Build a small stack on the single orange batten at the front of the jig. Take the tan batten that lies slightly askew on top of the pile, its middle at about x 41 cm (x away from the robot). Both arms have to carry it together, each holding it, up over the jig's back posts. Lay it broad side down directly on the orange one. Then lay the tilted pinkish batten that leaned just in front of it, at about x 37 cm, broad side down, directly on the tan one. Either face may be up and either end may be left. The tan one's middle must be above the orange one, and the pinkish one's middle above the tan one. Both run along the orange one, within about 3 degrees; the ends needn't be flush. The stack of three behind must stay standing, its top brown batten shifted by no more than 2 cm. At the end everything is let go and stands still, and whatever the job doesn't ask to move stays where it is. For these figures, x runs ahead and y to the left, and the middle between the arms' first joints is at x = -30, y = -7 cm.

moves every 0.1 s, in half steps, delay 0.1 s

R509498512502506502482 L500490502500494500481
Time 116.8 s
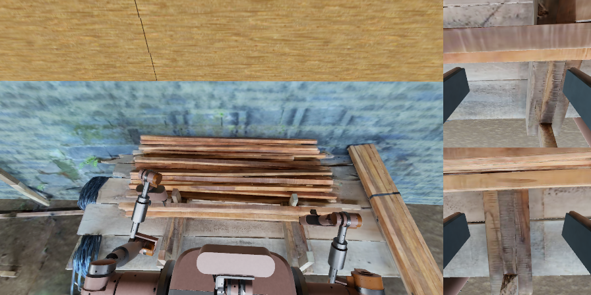C551 R612782350499596529600503493078e619773277 L407783377499600496600501494078e398761320

R517496523502510502482 L504482504502488498482
R536496546504522504500 L507466516504478494500
R550494567508534508500 L509454524504466492500
R565490585511542509500 L524454545504456492494
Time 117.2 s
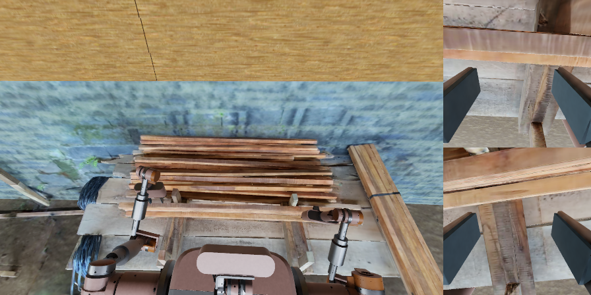C551 R619781358501595532597507476060e619772282 L407776380502600498599498511059e402758324

R573488596511548511500 L539460562505452490494
R575488602511550511500 L560476579505452490500
R573488602511548511500 L571488590505450490500e548464540
R573492602511548511500 L579496594505452490500e542464536
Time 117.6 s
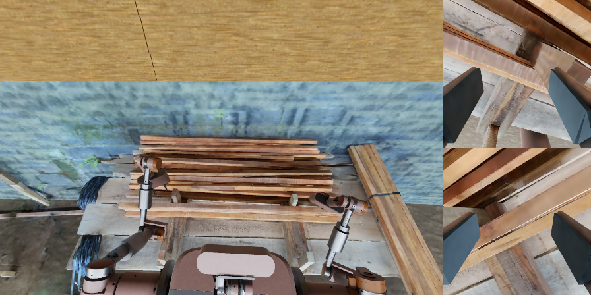C551 R634780379506592538580518443060e616768294 L417771396508600503586491550054e412751332

R573496602511548511500 L577500594505452490500
R571506600511548509486 L581508588505452490500
R571514600509546510486 L582514582505452490500
R569522600509544512500 L584520572503452490500e527478515
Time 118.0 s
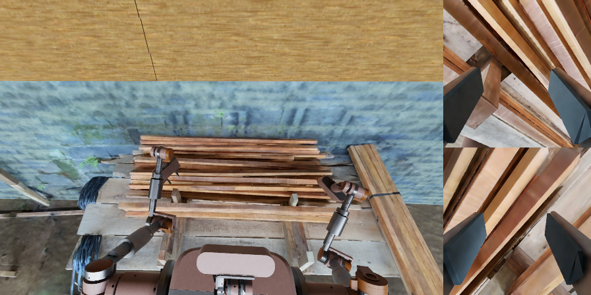C551 R649781401514590541552528420046e615761308 L432772416512599512560483578054e421744338

R569526602511546511500 L586526566503452490500e515482513
R569530600511544509500 L579530564506454492500
R569530600509544510500 L581532564506452492500
R561526589509540510500 L577528554504458492500
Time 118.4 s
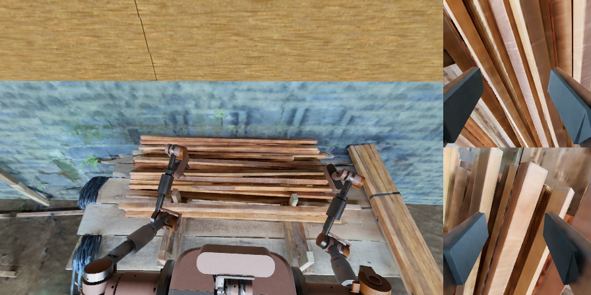C551 R663788423521589541518538409046e616751320 L447778430512597521524477594054e427739341

R554518577506532508500 L568524544504466494500e509476516
R539512552504522506500 L550516529502476496500e487484517
R526506533504514502500 L527510519502488498500
R515502515502506500500 L515506509
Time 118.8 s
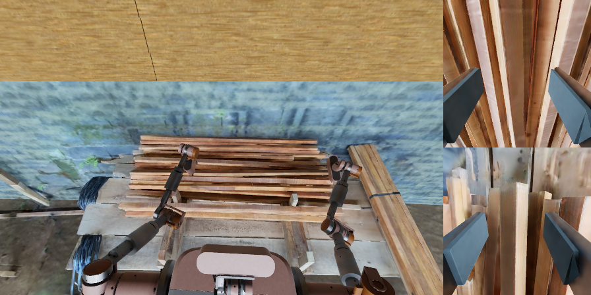C551 R671791435526588540500542409046e619740329 L457782438511596525503475597054e430736343

R506500504 L510502499
R506498500 L510500497
R506498500 L510500497
R504498500 L508502498
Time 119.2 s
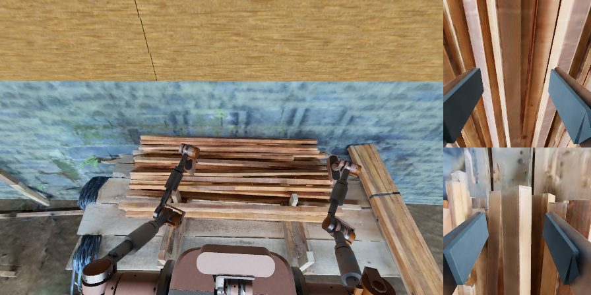C551 R671792435526588540500542409046e620739330 L457782438510596525503474597054e430735344

R504498500 L508500498e494500502
R504498500 L508500498
R506498500 L506502498
R506498500 L508500498
L508500498
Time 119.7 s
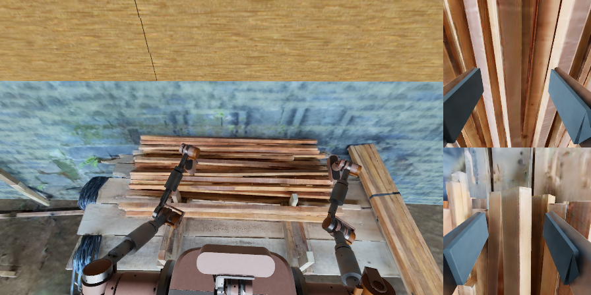C551 R671792435526588540499542409046e620739330 L457782438511596525503475597054e429735344

L508500498
L508502498
L508502498
L506500500
L504500500
L504500498
L504500498
R504508506 L506500498
R509516510 L506500500
R513528517 L504500500
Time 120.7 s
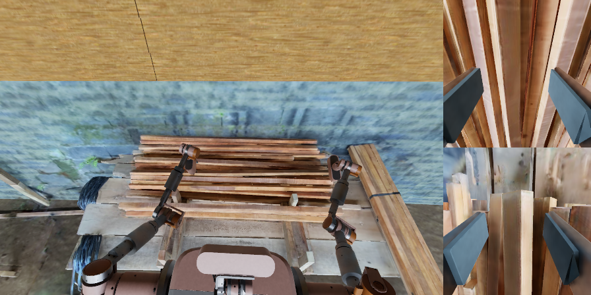C551 R672793436526588541500542409046e622737331 L457782438511596525503474597054e429735344

R517538523 L504500498
R515538519 L506502498
R511532515 L506502498
R507522510 L504500498
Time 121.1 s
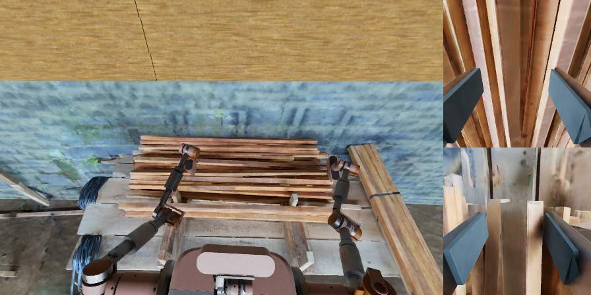C551 R675801440526588541500542409046e626732333 L457782438511596525503474597054e429735344

R504512506 L504500500
R502506500498500502460 L506502500
R500502496498500502460 L506500498
R500500500500500500466 L504500498
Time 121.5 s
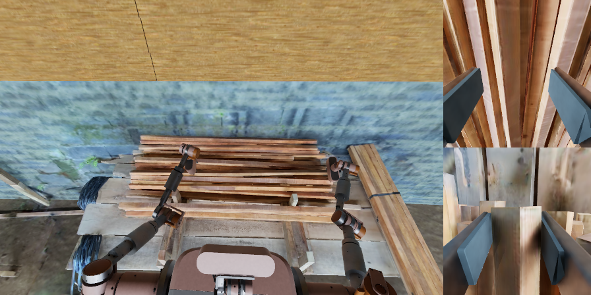C551 R676803440525588539500541409035e628730334 L457782438511596525503474597054e429735344

R500502498502500500466 L504500498
R500496496502500500466 L506500500
R500490498504500498490 L506500500
R498478496510500497490 L506502498
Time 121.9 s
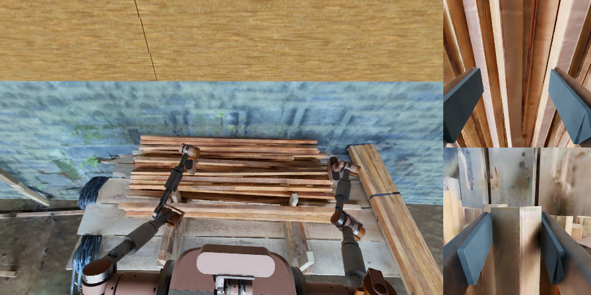C551 R677801440526587541499543410035e626734332 L457782438511596525503474597054e429735344

R498466492516500497490 L504500498
R497450486524500495490 L504500498
R495438482532500492490 L504502498
R493428476538502492490 L506500500
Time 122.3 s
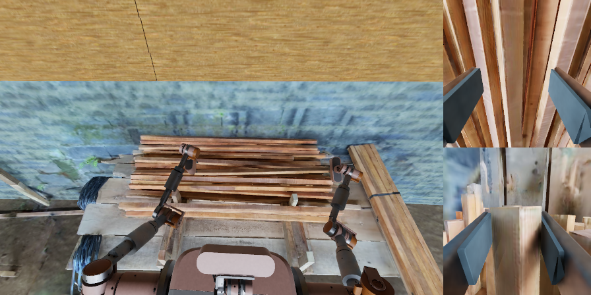C551 R677791438529578556501558418035e620746323 L457782438511596525503474597054e429735344

R495422474542502492490 L506500500
R495430476538500492490
R495440478532500492490
R497460486522500495490
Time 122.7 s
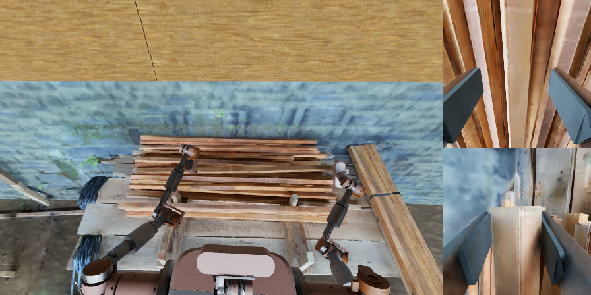C551 R675776433533558574504578437035e613759311 L457782438511596525503474597054e429735344

R497476490512500497490
R500488496
R500494500
hold
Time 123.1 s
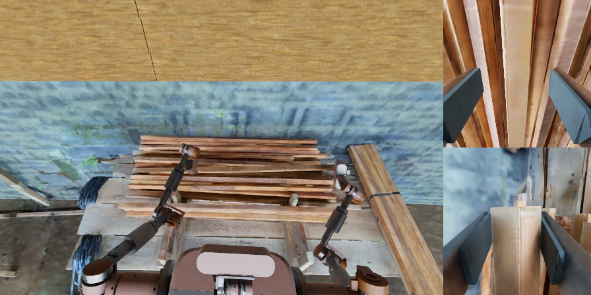C551 R675774432534554577505580441035e612762307 L458782438511596525503474597054e429735344

hold
L500508500
L500514502
L502528506498502500500e472498509
L504540508e467494512
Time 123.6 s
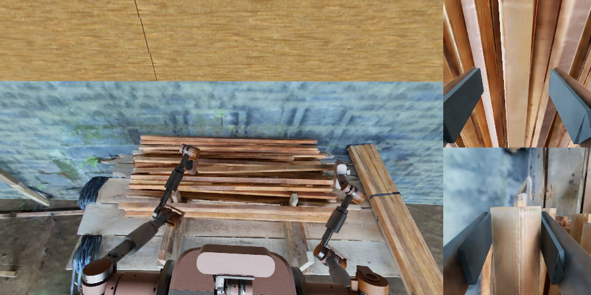C551 R675773432534554577505581441035e612762307 L459785438512596525503475597054e428735344

L499542510
L501540510
L502534508
L502526506e477492511
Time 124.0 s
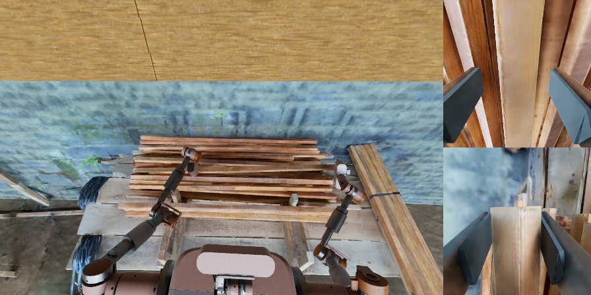C551 R675773432534554577505581441035e612762307 L459794441511596524503475597054e425734345

L502516504e469492512
L496508502
L496502502500502502460
L500502502500502502460
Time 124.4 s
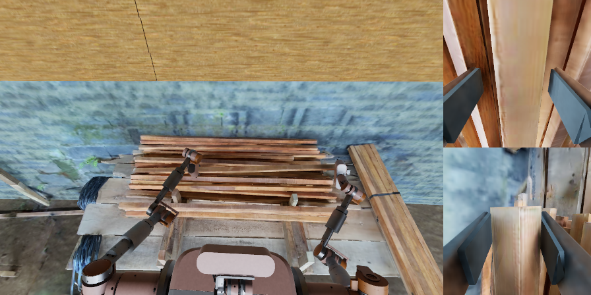C551 R675773432534554577505581441035e612762307 L460795442511596525504475597033e421733347

L498502500500500500467e478494507
L498502500500500500467e474494507
L496500500500502502467
hold
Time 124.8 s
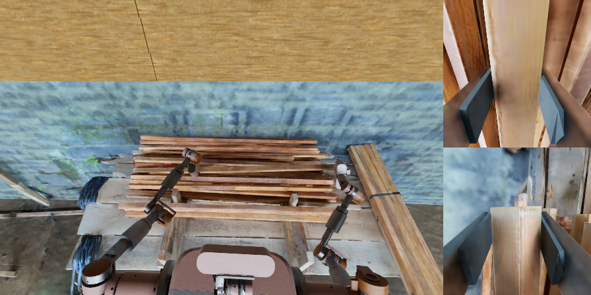C551 R675773432534554577505581441035e612762307 L460795442511596525503475597033e419732348

hold
hold
R500498498 L500490500
R500496496 L498480498
R499494486500500504490 L495460488500500506490
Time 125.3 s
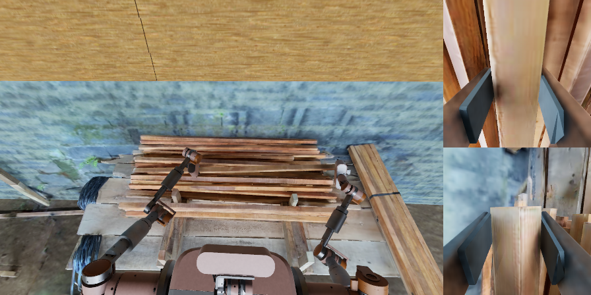C551 R675773432534554577505581441035e612762307 L460794441511596524504475597033e418732348

R499490476500500506490 L495442478500502508490
R500488454498500508490 L496430456500502508490e466504502
R497488438498500508490 L493424438498502508490e458508498
R496490424498500508490 L490428422498502508490
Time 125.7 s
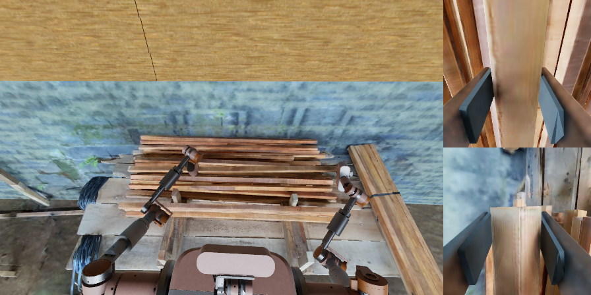C551 R674770424531556577501580441035e611764303 L458780432505597523504477597033e415734347

R493494414496500508490 L491434410498502508490
R495494406496500506490 L495450400498502506490
R497496400496500504490 L495464396496502504490
R498500394494500502490 L496480390496502502490
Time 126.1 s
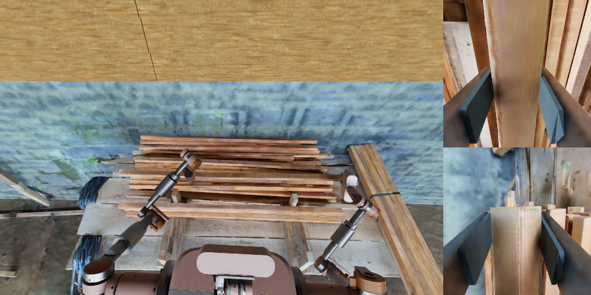C551 R673768404528560575498579439035e611769293 L457769411500598520505480598033e411740343

R498502392494500502490 L498492386496502500490e482544467
R500502392494500500490 L500500386494502498490e484544463
R498504394 L498504388494502500490
R499516410496500498490 L499526402
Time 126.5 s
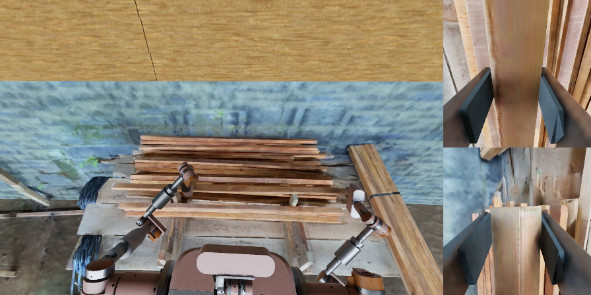C551 R672768382527562573498576436035e611773279 L456769387500599516504484599033e408749335

R500528426 L500546416498500496490
R499544450496498496490 L501574436498500494490
R500556470 L501594452498500494490
R499554482498498496490 L498596464
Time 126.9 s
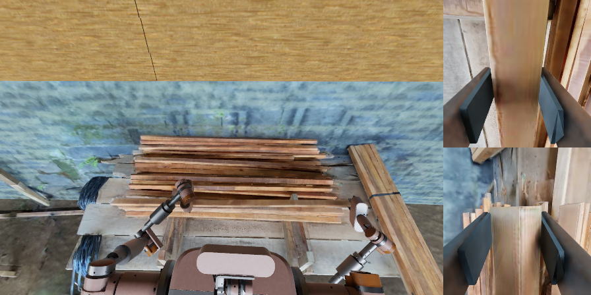C551 R673775372528563573501575434035e608776267 L456783373503599515502485599033e405760323

R499552486500498496490 L497588472500500496490
R500538492 L497562480e491532444
R498526494498500498490 L497540486e502522460
R500512496 L500518496
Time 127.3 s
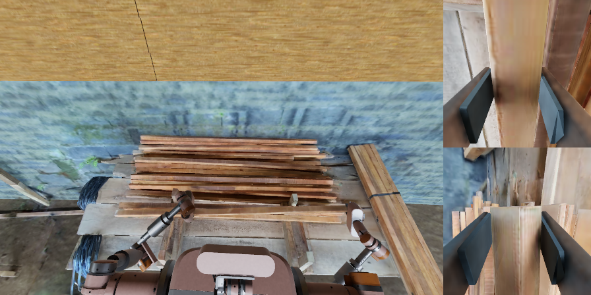C551 R672784370528563573504575434035e604777261 L456797369505599514501485599033e401766313

R500504498 L498504500
hold
hold
R508510496 L506502502
R516518493500502502490 L512506501
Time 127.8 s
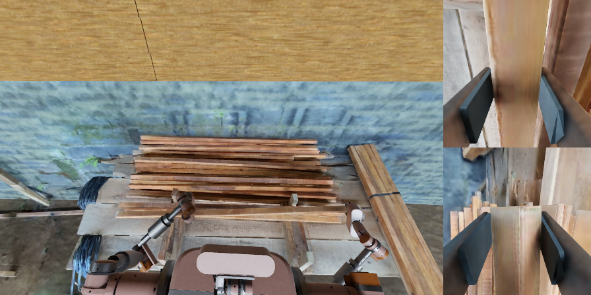C551 R672784370529562573504575434035e604777260 L456798369505599515501485599033e402767312

R527536487500502504490 L528514501500504502490
R541550482500504506490 L540518502500504504490
R547560480500504506490 L542520502500504506490
R543562482500504506490 L540522502500504506490
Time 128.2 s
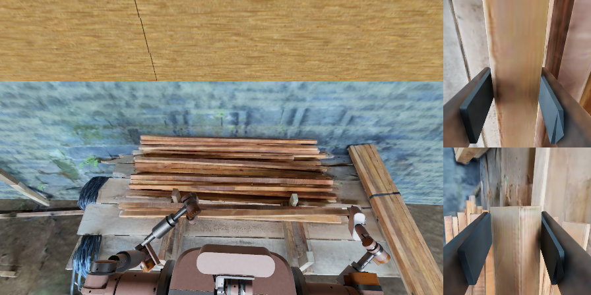C551 R680794367528563573501575434035e606777257 L463801369502599515503485599033e405767312

R529562488500502506490 L530526502
R518560495 L518528505500504504490
R508552498500502504490 L506526504
R504546500 L502524504500502504490
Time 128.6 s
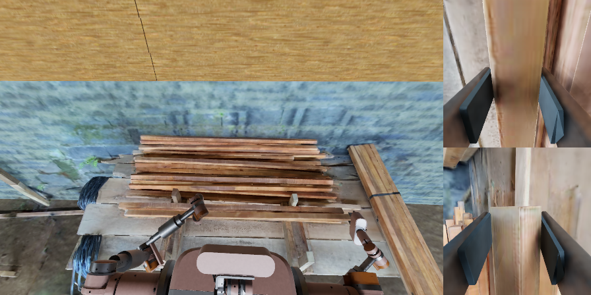C551 R684806365526564572498575434035e607777255 L467807370500599515504485599033e409767313

R500534500 L500520502
R500524500 L498514502
R500514500 L500508500
R500508500500500502490 L500506500
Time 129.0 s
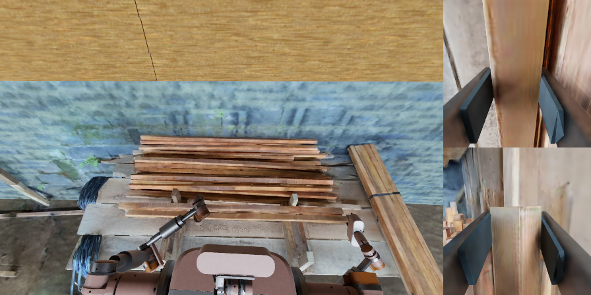C551 R684811365526564572497575434035e606777255 L467810371499599515505485599033e409767312

hold
hold
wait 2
R502500500500500500514 L502500498500502500514
R500500500500500500513
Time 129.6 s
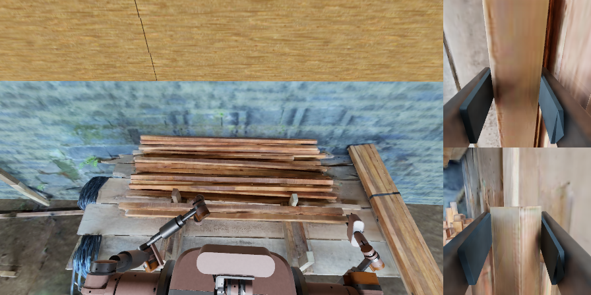C551 R684811366526564572496576435038e606777254 L468810371499599515506485599036e409767312

R500500498500500500509 L502500496
L500500498500498500490
R500496498 L500492498500496500490
R500494494 L500484498
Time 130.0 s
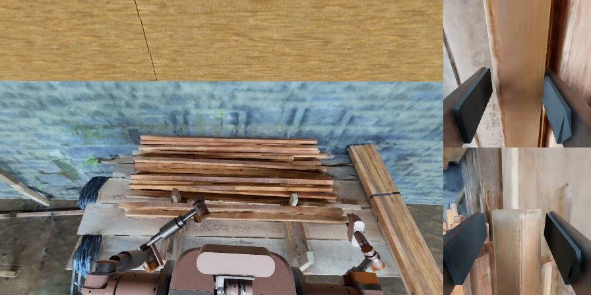C551 R685811365527564572496576435048e606777254 L468809370499599515507485599036e409767313

R497486484 L500470496
R497480478 L500456494
R499470478 L488436503
R497464478 L478420509
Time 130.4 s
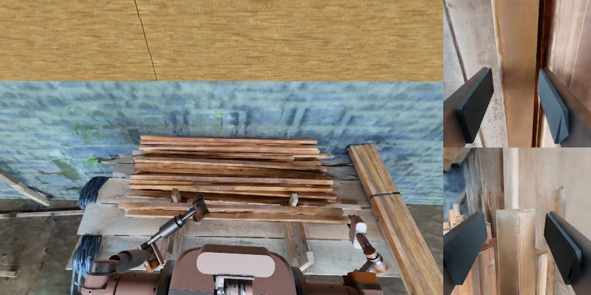C551 R684807361527564572496575434048e607776252 L466801369498599515507485599036e410765315

R498450492502496502500 L463406524504498498500
R500438504502494504500 L450398535
R501432524504492502500 L434404544506498498508
R500432540504492502500 L423414550506496498508
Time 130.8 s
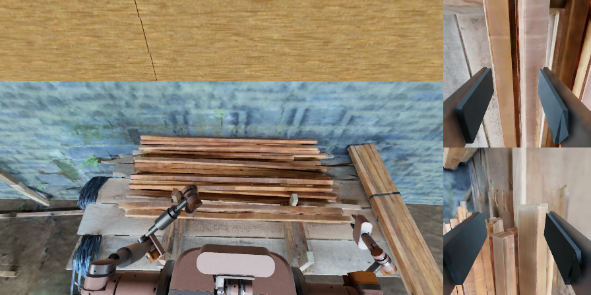C551 R684796361523564574496576435048e611776254 L457780375499598517508483598042e407760323

R497448556504492504507 L409440559506496500500
R496464570506490504507 L399460565508496500500
R494482582506490506500 L387480568506496498500
R493494589504492506500 L382492570506496498500
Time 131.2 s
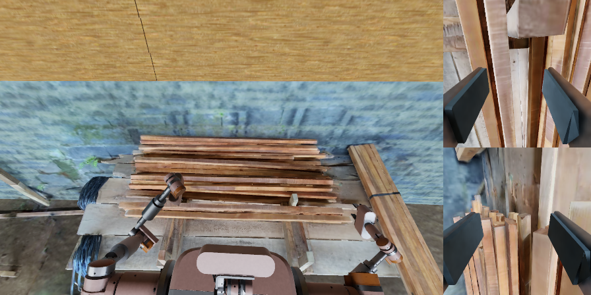C551 R684789375516562577496578438054e617775265 L436771388500598522508479597044e395754328

R493500593504492506500 L377500569506494500500e432486494
R493504593504492504500 L377502569506494500500e439486491
R495512590504492504500 L379508566504494498500
R495516588504492506500 L377516561504494498500
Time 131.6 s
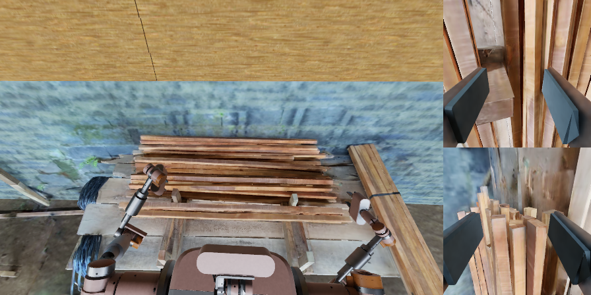C551 R683790394509560579496580440054e621772279 L411772403501597525508475596044e381751327

R496516578504494506500 L375526557504494500500
R496514568504494504500 L375534553504494500500
R496512546 L376538551504494498500e459490484
R497506528 L376540551502494498500e467488490
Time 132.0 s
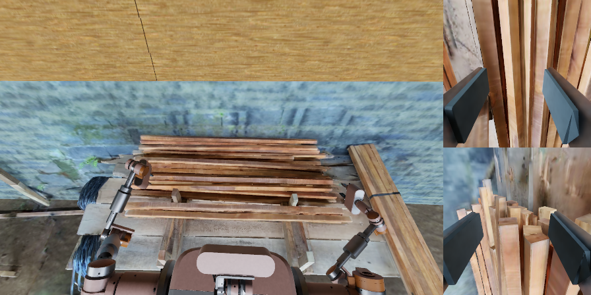C551 R682794407504559581495581442054e623769288 L386778415501596529508471595044e369746324

R499502514 L378542548502494498500
R498500506 L376540549504496498500
L376540549504494498500
L376538551502494498500
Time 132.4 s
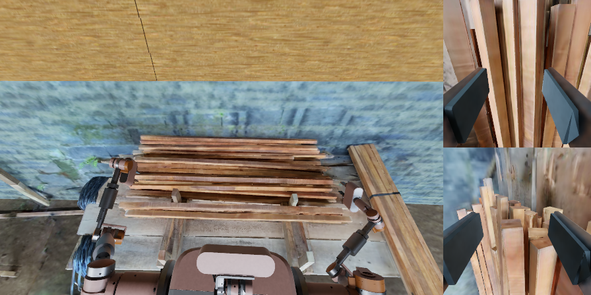C551 R682794409504558581495581442054e623768290 L361787425501595532507468595044e362741325

L392534544502496500500
L408528537502494498500e498464530
L437520525502494498500e503472526
L461512516502494498500
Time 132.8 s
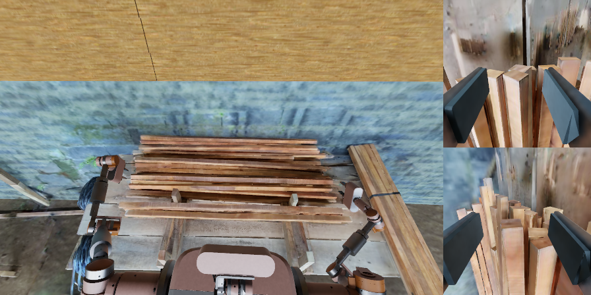C551 R682794409504558581496581442054e623768290 L341793433501594533506467594044e360735329

L484506507
L496500502
hold
hold
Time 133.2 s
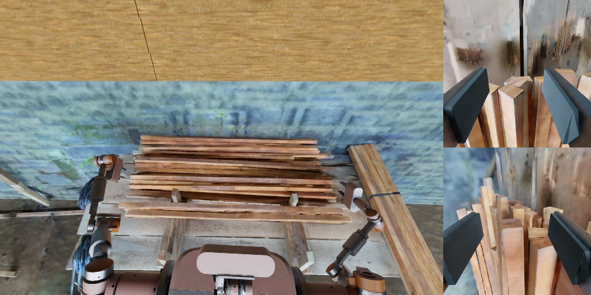C551 R682794409504558581496581442054e623768290 L339793434501594534506466594044e360733330

hold
hold
L502506500500498500460
L504510500500500500460
L506518502500500500476
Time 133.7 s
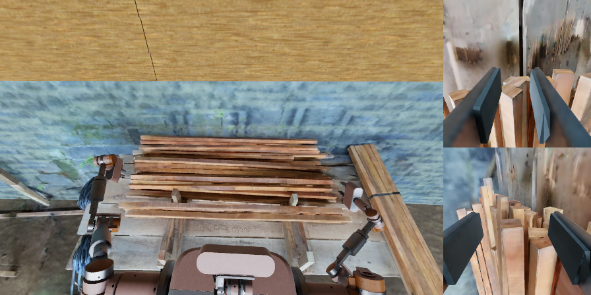C551 R682794409504558581496581442054e623768290 L339794435501594534505466594000e360733330

L508526504
L512530503
L514530503
L518524503
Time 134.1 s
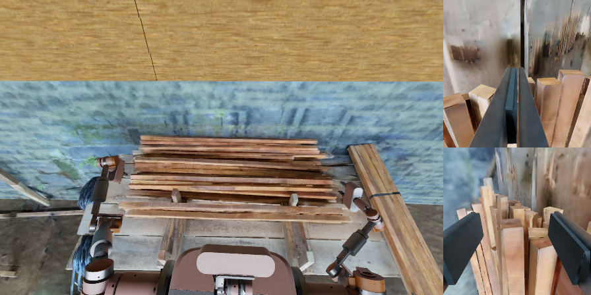C551 R682794409504558581496581442054e623768290 L341799435501594534505466594000e362734331

L522520501
L528514501
L532508500
L536504498
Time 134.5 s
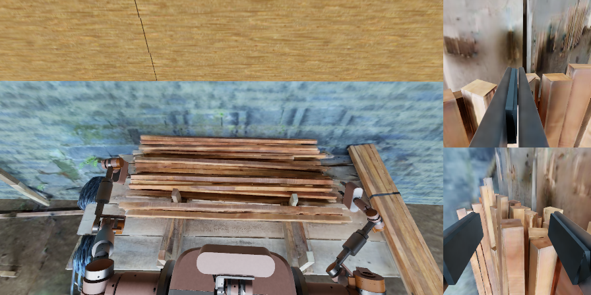C551 R682794409504558581496581442054e623768290 L346802436500594534505466594000e364737330

L540502498
L540500498
L538502496
L528502499
